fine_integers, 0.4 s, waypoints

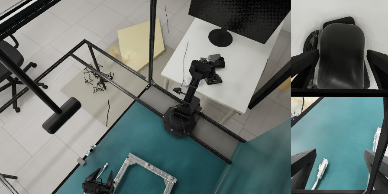R -155 -44 115, -36 87 -33, 91 41 9, 62. L 25 903 50, 53 36 -77, 56 -83 0, 61. Camera 95 -17 1220, -28 37 -89, 80 60 0
-15519,-4401,11456,-10328,-17108,-8420,6180,2550,90313,5015,-26539,-8193,-9688,6119

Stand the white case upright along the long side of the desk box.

-15536,-4370,11507,-10321,-17092,-8423,6180,1752,89816,9920,-26582,-8249,-9628,6180
